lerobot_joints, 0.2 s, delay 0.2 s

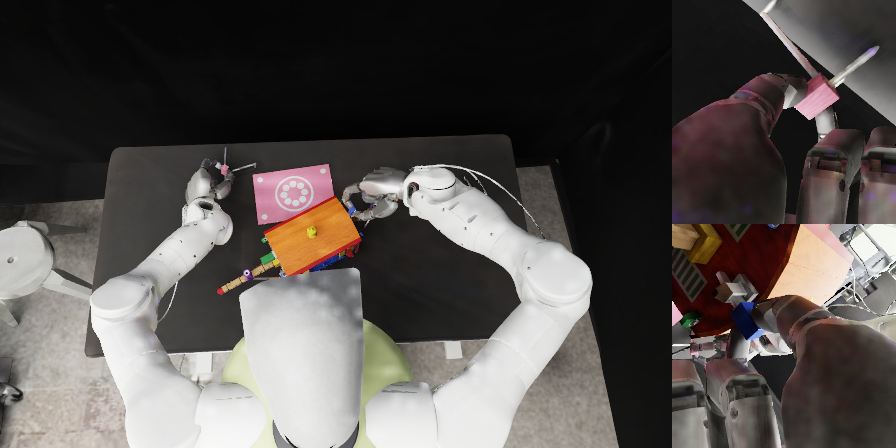R joints 91 -46 -21 83 -75 7 26, 459 -86 172, -29 56 -78, -89 -46 0, 10, tips -37 -84 195, -35 -100 194, -20 -74 103, 1 -77 96, 20 -84 87. L joints 64 -37 -5 58 -46 -41 -14, 640 257 50, 66 -43 -62, 52 85 -4, 14, tips -42 82 195, -41 105 196, -20 74 102, 0 76 96, 18 82 86. Camera 58 -20 1217, 33 -2 -94, -3 -100 1
{"right_j1.pos": 91.4, "right_j2.pos": -46.3, "right_j3.pos": -21.1, "right_j4.pos": 82.6, "right_j5.pos": -74.8, "right_j6.pos": 6.9, "right_j7.pos": 25.6, "right_grip.pos": 11, "right_thumb_x.pos": -37.4, "right_thumb_y.pos": -83.7, "right_thumb_z.pos": 194.7, "right_index_x.pos": -35.1, "right_index_y.pos": -99.7, "right_index_z.pos": 194.0, "right_middle_x.pos": -19.8, "right_middle_y.pos": -74.3, "right_middle_z.pos": 102.7, "right_ring_x.pos": 0.9, "right_ring_y.pos": -77.1, "right_ring_z.pos": 96.3, "right_little_x.pos": 20.2, "right_little_y.pos": -84.1, "right_little_z.pos": 86.8, "left_j1.pos": 64.1, "left_j2.pos": -36.6, "left_j3.pos": -5.3, "left_j4.pos": 57.8, "left_j5.pos": -45.6, "left_j6.pos": -40.9, "left_j7.pos": -14.3, "left_grip.pos": 15, "left_thumb_x.pos": -41.5, "left_thumb_y.pos": 81.5, "left_thumb_z.pos": 195.3, "left_index_x.pos": -40.7, "left_index_y.pos": 104.7, "left_index_z.pos": 196.3, "left_middle_x.pos": -19.7, "left_middle_y.pos": 73.8, "left_middle_z.pos": 101.6, "left_ring_x.pos": 0.2, "left_ring_y.pos": 75.7, "left_ring_z.pos": 96.3, "left_little_x.pos": 17.6, "left_little_y.pos": 81.8, "left_little_z.pos": 86.1}

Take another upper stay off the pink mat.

{"right_j1.pos": 91.2, "right_j2.pos": -46.2, "right_j3.pos": -21.1, "right_j4.pos": 82.5, "right_j5.pos": -74.9, "right_j6.pos": 6.7, "right_j7.pos": 25.7, "right_grip.pos": 27, "right_thumb_x.pos": -40.1, "right_thumb_y.pos": -77.4, "right_thumb_z.pos": 198.2, "right_index_x.pos": -36.6, "right_index_y.pos": -104.4, "right_index_z.pos": 196.3, "right_middle_x.pos": -19.7, "right_middle_y.pos": -74.1, "right_middle_z.pos": 102.8, "right_ring_x.pos": 0.9, "right_ring_y.pos": -77.1, "right_ring_z.pos": 96.3, "right_little_x.pos": 20.2, "right_little_y.pos": -84.1, "right_little_z.pos": 86.8, "left_j1.pos": 64.6, "left_j2.pos": -37.7, "left_j3.pos": -5.6, "left_j4.pos": 59.8, "left_j5.pos": -46.0, "left_j6.pos": -41.4, "left_j7.pos": -15.3, "left_grip.pos": 0, "left_thumb_x.pos": -41.5, "left_thumb_y.pos": 81.5, "left_thumb_z.pos": 195.3, "left_index_x.pos": -40.7, "left_index_y.pos": 104.7, "left_index_z.pos": 196.3, "left_middle_x.pos": -19.6, "left_middle_y.pos": 73.7, "left_middle_z.pos": 101.6, "left_ring_x.pos": 0.2, "left_ring_y.pos": 75.7, "left_ring_z.pos": 96.3, "left_little_x.pos": 17.6, "left_little_y.pos": 81.8, "left_little_z.pos": 86.1}
